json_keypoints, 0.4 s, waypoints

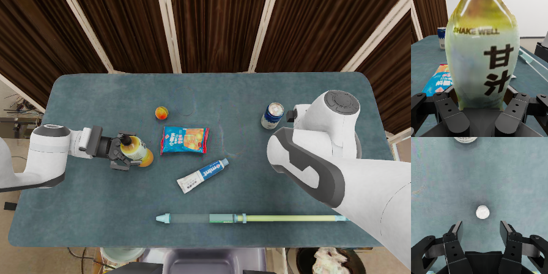R 474 -271 123, -2 -1 -100, 4 -100 1, 54. L 459 237 85, -2 -97 -25, -100 2 -1, 57. Camera 220 -12 859, 38 3 -93, 7 -100 -1
{"right": {"points": [476.3, -269.4, 242.9, 472.7, -233.8, 122.5, 475.3, -307.7, 123.3]}, "left": {"points": [461.3, 353.6, 115.0, 420.0, 238.4, 84.6, 497.3, 236.5, 85.2]}}

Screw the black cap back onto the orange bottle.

{"right": {"points": [467.8, -273.9, 231.3, 465.3, -236.9, 111.3, 470.4, -311.0, 111.4]}, "left": {"points": [461.6, 353.6, 111.4, 439.8, 238.0, 80.7, 479.3, 237.2, 80.9]}}
